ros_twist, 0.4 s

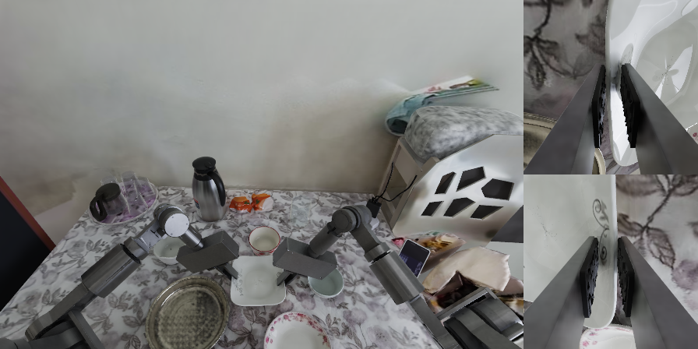R 480 -67 47, 0 44 -90, -1 -90 -44, 13. L 500 94 50, -3 -49 -87, 0 -87 49, 10. Base. Camera 56 1 798, 80 0 -61, 0 -100 0

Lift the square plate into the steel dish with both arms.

right_twist: {linear: {x: -0.008, y: 0.008, z: 0.048}, angular: {x: 0.00, y: 0.01, z: -0.02}}
right_gripper: {position: 0.007}
left_twist: {linear: {x: -0.005, y: 0.007, z: 0.048}, angular: {x: 0.01, y: 0.01, z: -0.03}}
left_gripper: {position: 0.003}
cmd_vel: {linear: {x: 0.000, y: 0.000}, angular: {z: 0.000}}
